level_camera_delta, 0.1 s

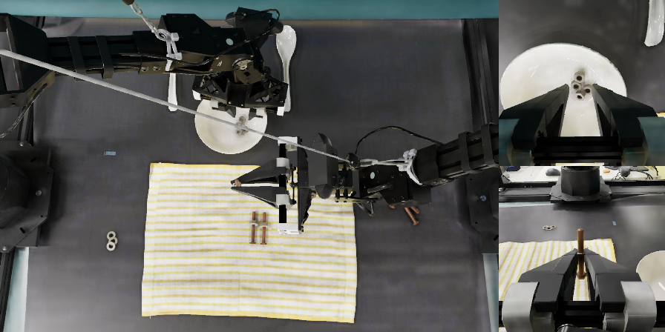R -19 695 165, -99 12 2, 2 1 100, 4. L -20 753 318, 1 100 -1, 98 -1 -21, 22. Camera 797, -1 96 27, 100 1 0

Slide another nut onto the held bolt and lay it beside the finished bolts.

R500500500500500500496 L500511502500499500499
